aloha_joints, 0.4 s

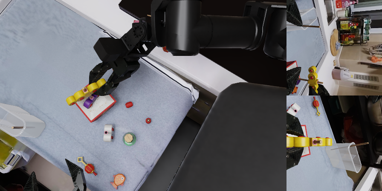R joints -7 -36 25 -127 -11 53 38, 403 -51 197, 32 68 -65, 90 -43 -1, 22. L joints 42 33 5 -127 23 -3 -19, 367 178 256, 81 -56 -17, -57 -82 0, 84. Camera 176 27 926, 12 -19 -97, -84 -55 0
[0.732, 0.575, 0.092, -2.213, 0.397, -0.049, -0.328, 0.89, -0.115, -0.631, 0.428, -2.216, -0.196, 0.928, 0.670, 0.24]

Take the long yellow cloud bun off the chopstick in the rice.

[0.732, 0.575, 0.092, -2.213, 0.397, -0.049, -0.328, 0.89, -0.196, -0.632, 0.365, -2.365, -0.255, 1.136, 0.703, 0.00]
